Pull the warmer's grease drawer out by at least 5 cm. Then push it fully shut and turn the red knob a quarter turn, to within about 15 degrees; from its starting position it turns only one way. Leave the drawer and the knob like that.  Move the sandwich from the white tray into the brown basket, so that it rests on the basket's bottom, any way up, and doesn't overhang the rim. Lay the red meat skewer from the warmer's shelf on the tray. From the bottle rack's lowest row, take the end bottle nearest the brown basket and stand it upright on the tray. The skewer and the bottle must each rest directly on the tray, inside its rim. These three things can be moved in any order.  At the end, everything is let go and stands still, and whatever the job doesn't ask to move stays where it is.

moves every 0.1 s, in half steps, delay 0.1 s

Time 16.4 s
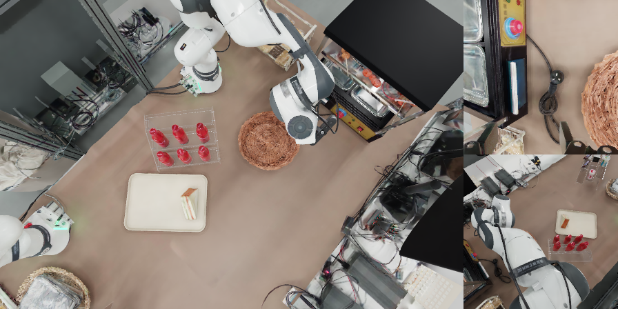C578 R578736352535580548445559442061e483635403

R513552532512504481500
R515560532512504481500
R520564534514504479500
R522572539515506478500
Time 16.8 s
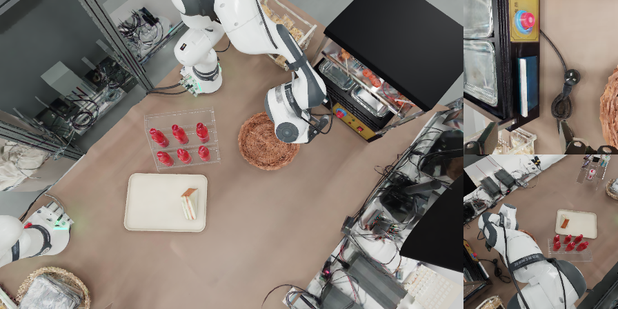C578 R580744358543572555451569448061e485636402

R517558528509504483500
R521560529509504483500
R527560535512504481500
R533568543515504478500
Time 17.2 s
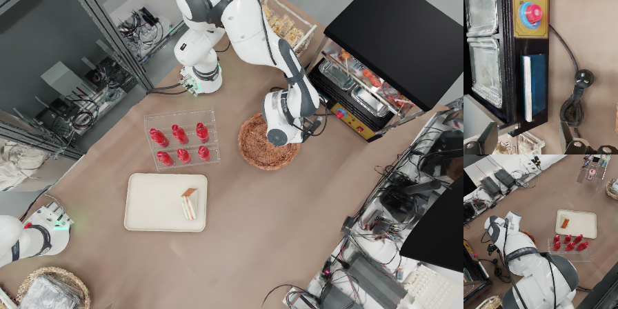C578 R582753364550563560457578454061e490637398

R527556535511504485500
R531558540512502484500
R537554544514502482500
R544558552517502480500
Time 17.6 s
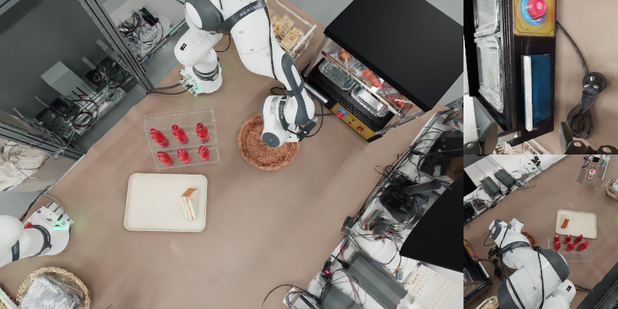C578 R585762370556554563463584461061e496640394

R535544541514500485500
R539544543514500485500
R549542545515500484500
R558540547516500482500
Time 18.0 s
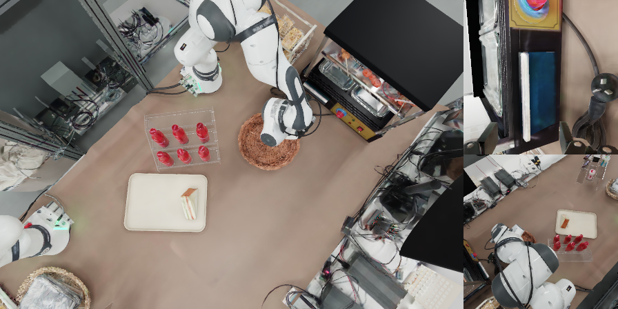C578 R589771378560545566469589467061e503645389

R550534538514500485500
R549526534509500489500
R547516528506500492500
R545506526505500493500
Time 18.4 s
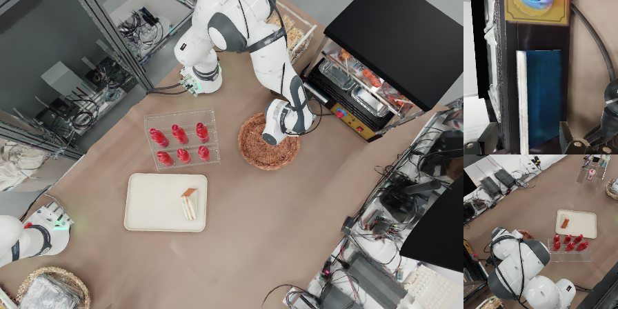C578 R595776385562538569474593473061e509649386

R544500525503500494500
R537500520
R533500516
R528502513
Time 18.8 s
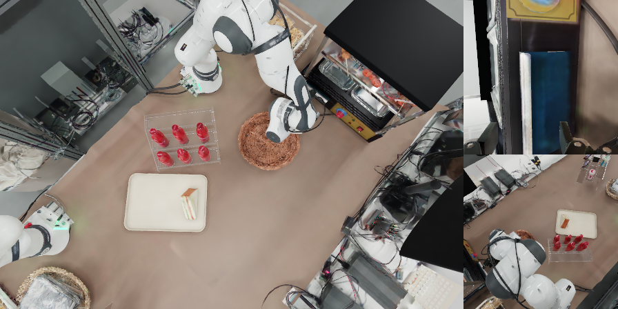C578 R599777389562536570476593474061e512651386

R526504511
R526506511
R528508510500504497500
R524508505
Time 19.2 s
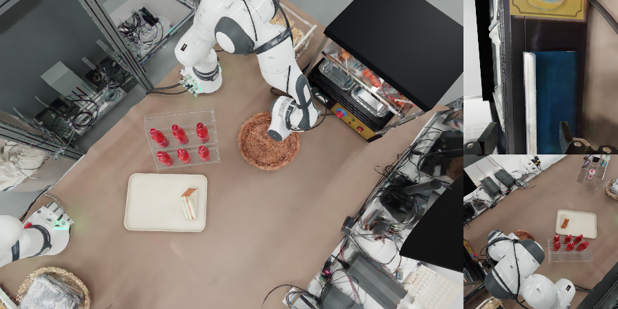C578 R601777391562534571476594475061e513651386

R520508501
R516508497
R514506495
R511504498
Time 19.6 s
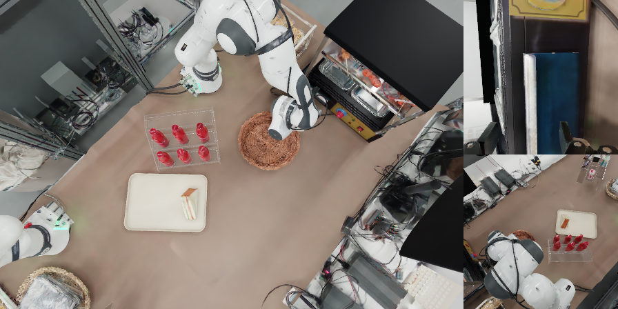C578 R603777392563533570477594476061e513652386

R507504499
R504504499
hold
hold
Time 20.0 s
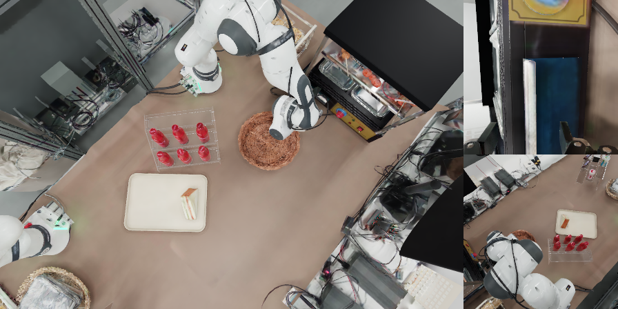C578 R604778392563534570477594475061e514652386

hold
hold
hold
R499498501500500500460
R499498501500500500460
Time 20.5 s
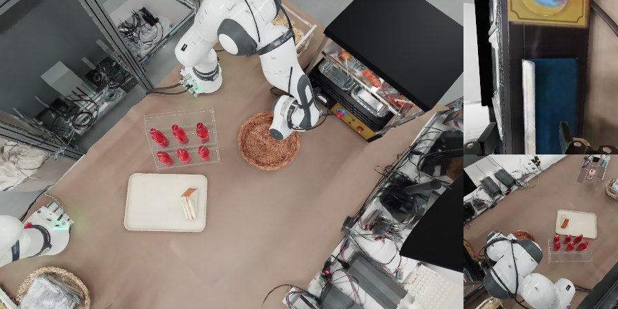C578 R604778392563534569477594475060e514653386

R499498501500500500460
R499498501500500500460
R499498501500500500460
R499498501500500500467
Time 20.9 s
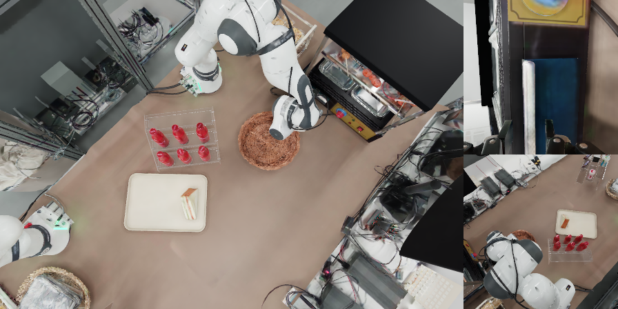C578 R604778392563534569477594475029e514653386

R499498501500500500476
R499498501500500500485
R499500501500500500488
R499500501500500500488
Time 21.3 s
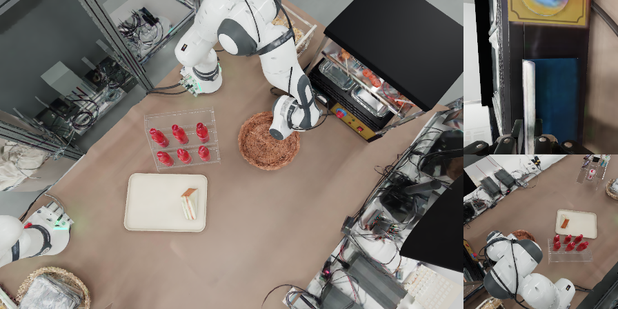C578 R604778392563534569477594475012e514653386

R499500501500500500488
R499500501
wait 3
R486500488
R476500476
R462500461
R452500449
R446500443
R454500452
R460500458
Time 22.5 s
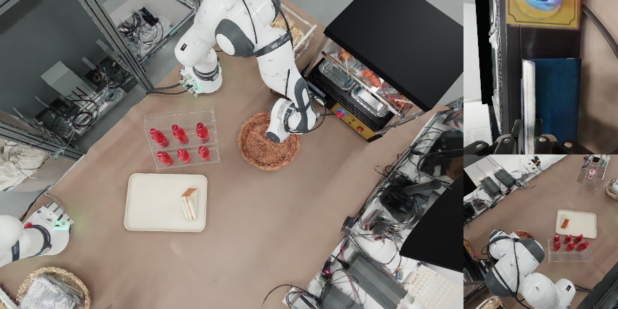C578 R600778387564534569477594475012e513652384

R466500463
R468500464
R469500466
R469500466
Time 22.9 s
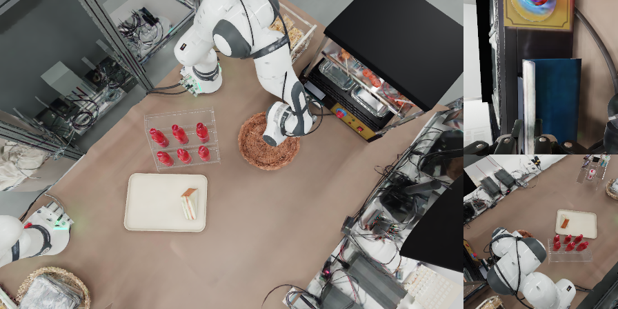C578 R597778384564534569477594475012e512652383

R469500466
R469500466
R472500469
R476500473
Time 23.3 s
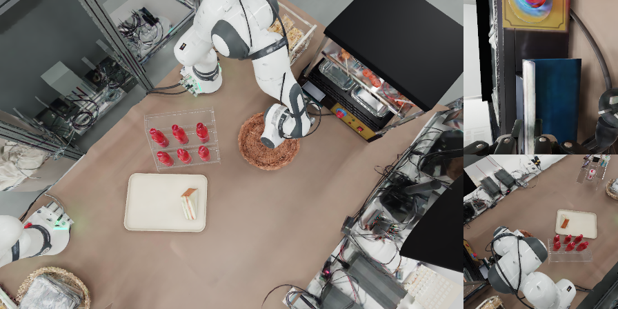C578 R595778382564534569477594475012e511652382

R480500478
R483500481
R484500482
R484500482
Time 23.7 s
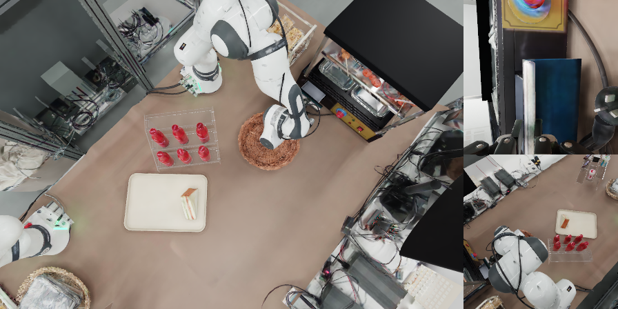C578 R594778381564534569477594475012e511652382

R485500484
R489500488
R495500494
hold
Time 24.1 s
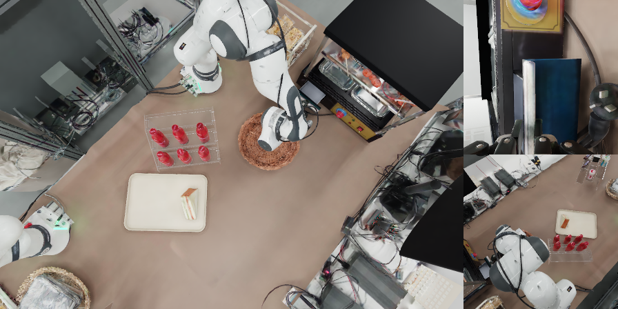C578 R592778379564534569477594475012e510652381

hold
R504500502
R504500502
R504500502
R504500502
R504500502
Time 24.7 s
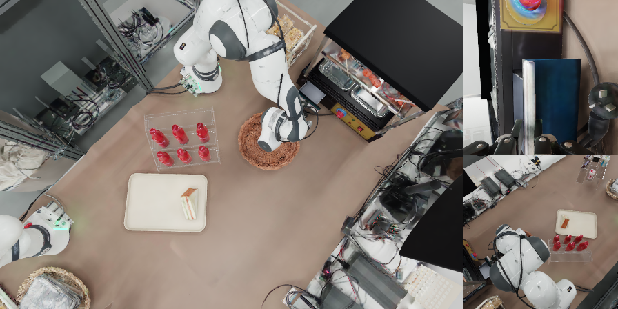C578 R592778379564534569477594475012e510652381

R504500502
R506500503
R506500503
R504500502
R504500502
R504500502
R504500502
R504500502
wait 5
R515500514
R527500527
R542500543
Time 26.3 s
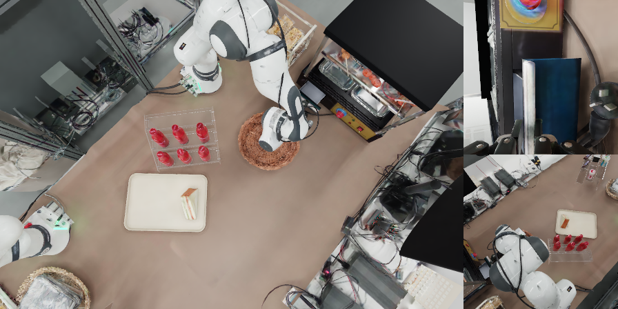C578 R593778380563534570477594475012e511653382

R548500551
R547500549
R531500534
R524500527
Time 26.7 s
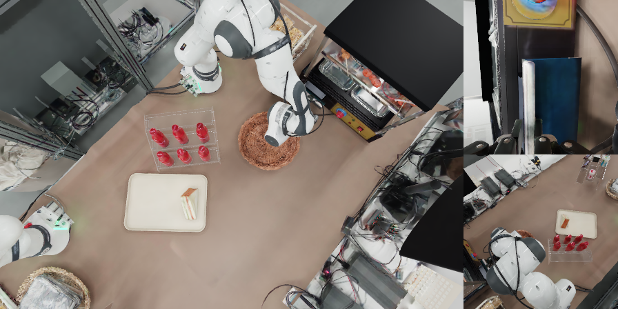C578 R599778386563533571477594476012e513653383

R519500521
R517500519
R517500519
R516500518
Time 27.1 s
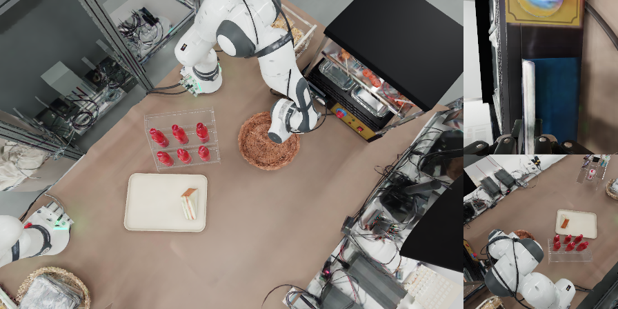C578 R602778389562533571477594476012e514653385

R516500518
R515500516
R513500518
R509500513
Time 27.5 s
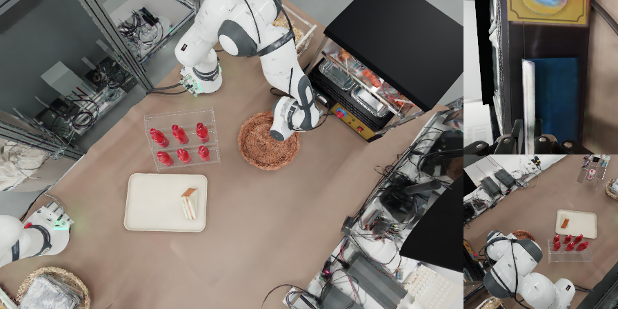C578 R604778391562533571477594476012e514653385

R508500512
R508500512
R508500512
R508500512
R508500512
R508500512
R508500512
R508500512497502500540
R508500512497502500540
R508500512497502500540
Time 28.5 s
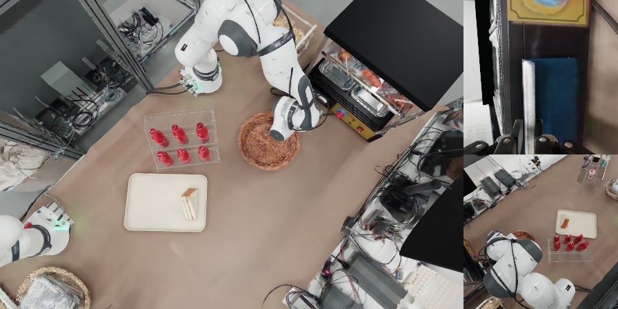C578 R604778392563533571477594476016e515653385

R504502510496502498534
R498502504496502498526
R494500500497500500518
R490500498497500500510
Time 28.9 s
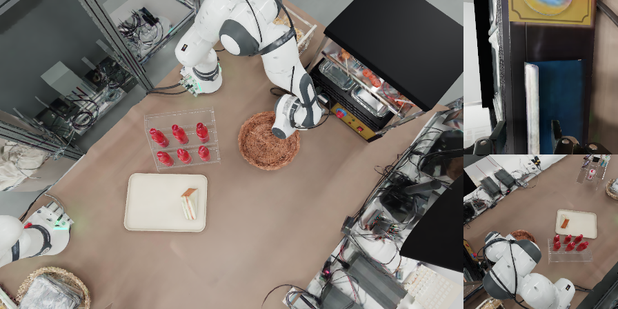C578 R606778393563534570476594476049e515653386

R492498500
R490496501
R492496500
R494494500
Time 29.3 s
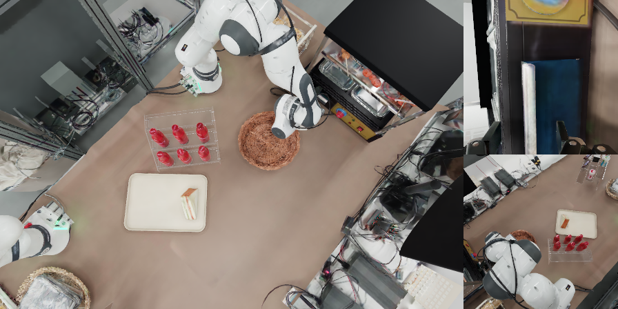C578 R606779393563535570476594475055e515653386

R496494498
R497494497
R497496497
hold
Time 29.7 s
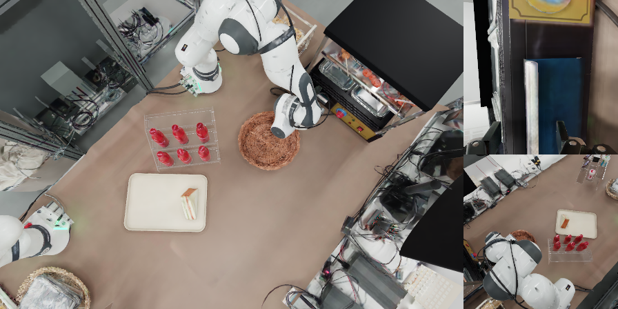C578 R605778393563535570476594475055e514652386

R479494476
R461488454503502500500
R461486457
R476478449512510508500
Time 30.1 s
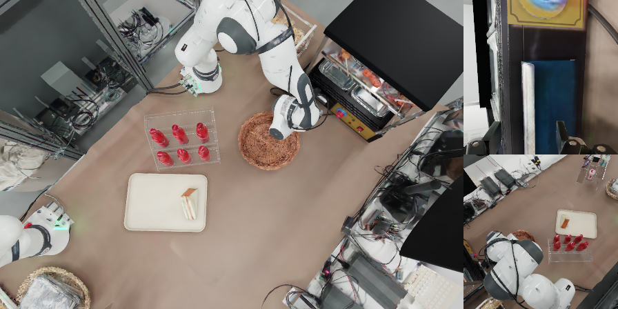C578 R603778389564536568475593474055e513652386

R493474447522518515500
R517476453530526524500
R535480458534530526500
R552484462535534527500
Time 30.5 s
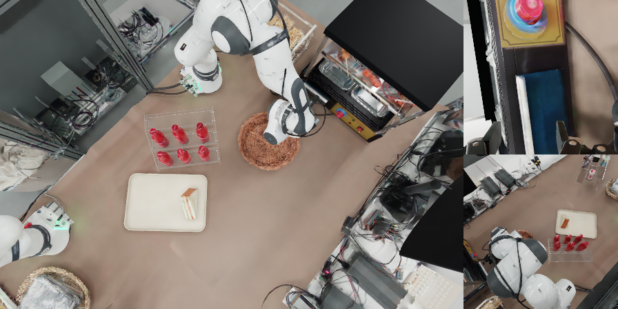C578 R601776380568536564466593484055e511651385

R561492461534536529500
R566502459534536531500
R570506461534536531500
R571512463534536531500
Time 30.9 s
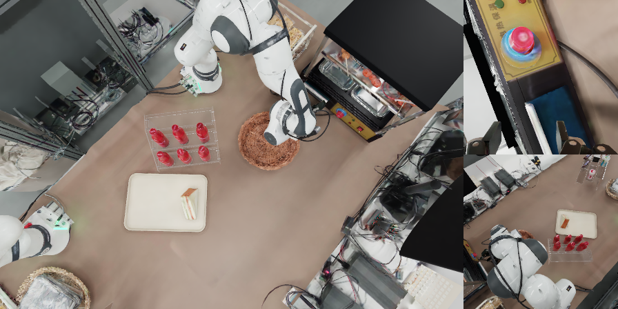C578 R607773374575536556453588506055e510651385

R573518464534536531500
R573524464534536531500
R573530461534536531500
R577536463534538531500
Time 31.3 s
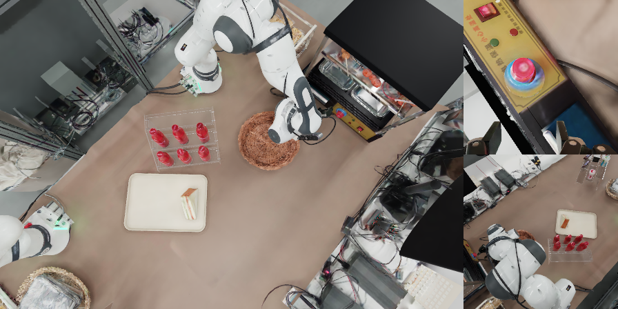C578 R615773368579540547444578528055e512651386

R583542463534538531500
R566538475526526523500
R566542492519516515500
R561546502514510509500
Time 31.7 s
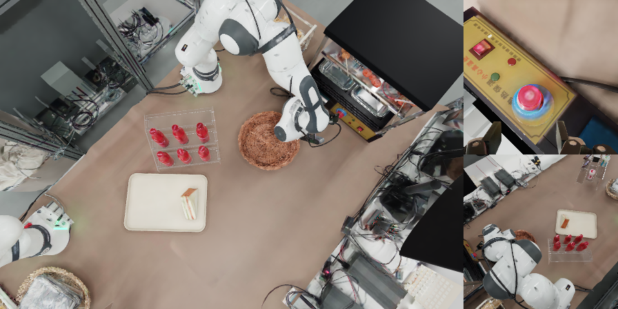C578 R622776363580545540440565547055e515653386

R561548505510508508500
R558546507508506506500
R552542507508506506500
R548536505507506505500
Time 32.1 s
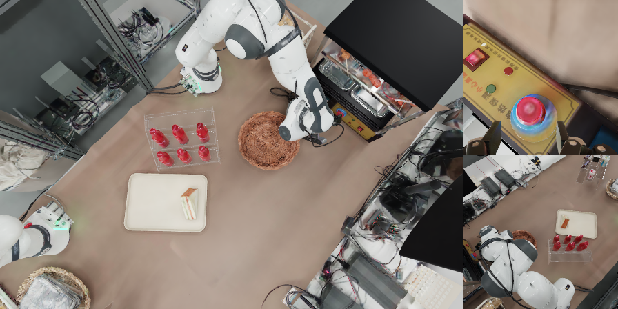C578 R627780364580546539440562551055e519656385

R544532504507504505500
R541530504507504505500
R541530504507504505500
R541532506506504503500
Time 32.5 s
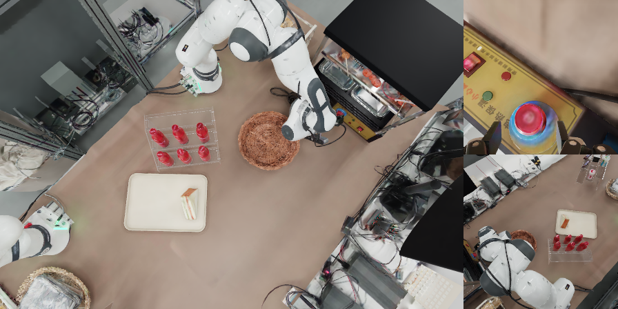C578 R630782364580546538440561552055e521659385

R535528506506504503500
R531526504506504503500
R527522503506502503500
R525520501
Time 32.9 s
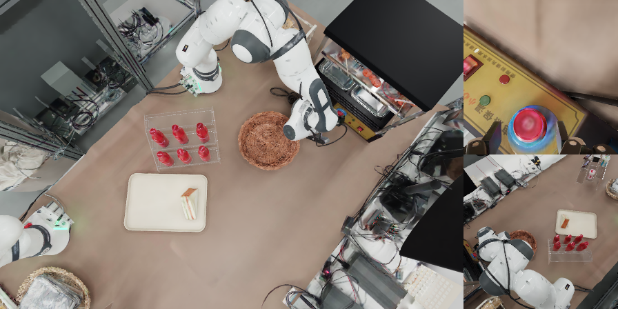C578 R632783365580546538440560553055e523660385

R524518503
R521518502
R520518504
R514514504
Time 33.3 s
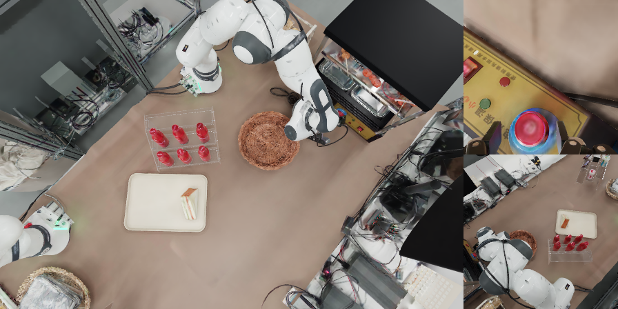C578 R633784365580546538440559554055e524661385

R508508500
hold
R500496497
R497494497
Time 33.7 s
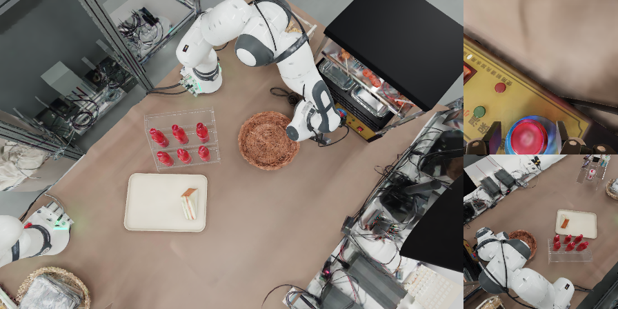C578 R635786365580547539439558554055e525663384

R496496498
R494496500
R494496500
R494496500
R494496500
R494496500
R494496500
R494496500
R496496501
R496496501
R496496501
R499498501
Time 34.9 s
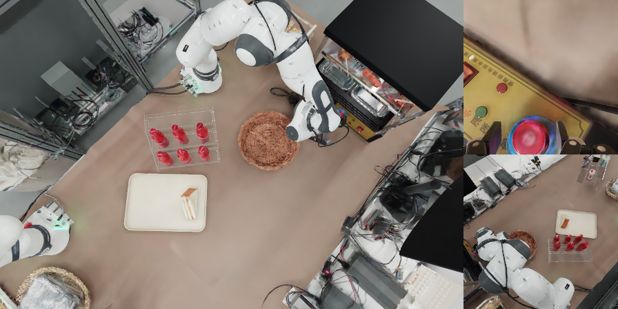C578 R635786365580547538440558555055e525663384

R499498501
hold
hold
hold
R500500500499500499460
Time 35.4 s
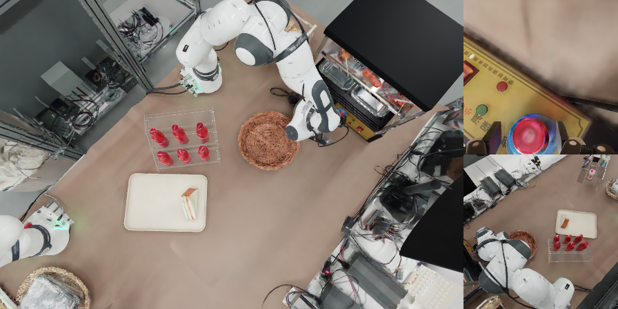C578 R635786365580547538440558555055e525662384

R500500500499500499460
R500500500499500499460
R501500501499500499460
R501500501500500500465
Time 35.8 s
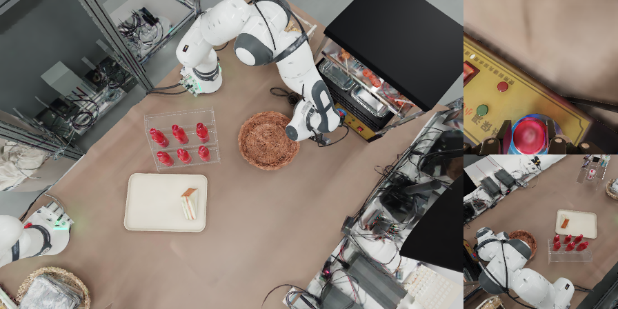C578 R635785365580546538440558555035e525662384

R500502503500500500466
R500502503500500500466
R500502503500500500466
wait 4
R500502503507500507490
R500504503513500515490
R498504504524500527490
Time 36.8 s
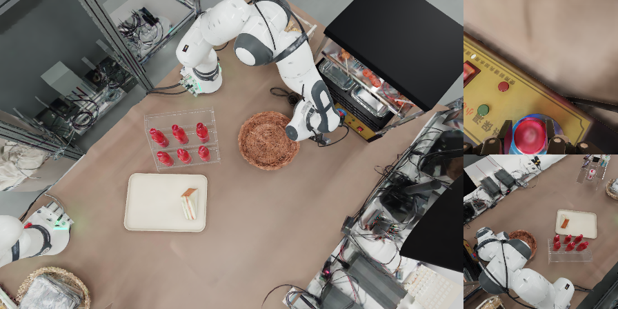C578 R635785365580547538440558555034e525662384

R500504506532498536490
R500504506538498542490
R500504506539498543490
R500504506539496543490
